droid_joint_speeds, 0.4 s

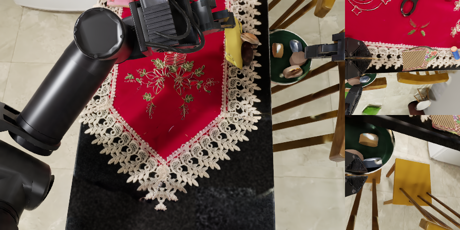R joints -60 -52 56 -74 -98 59 -12, 570 -280 -41, 38 32 -87, 13 -95 -29, 6. L joints -53 15 -43 -80 115 39 56, 587 -78 62, 45 -53 -72, -4 -82 57, 1. Camera 148 5 720, 33 5 -94, 2 -100 -4

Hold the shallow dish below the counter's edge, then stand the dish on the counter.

[0.00, 0.00, 0.00, 0.00, 0.00, 0.00, 0.00, 1.00, -0.10, -0.21, -0.19, 0.15, -0.04, -0.20, -0.01, 1.00]
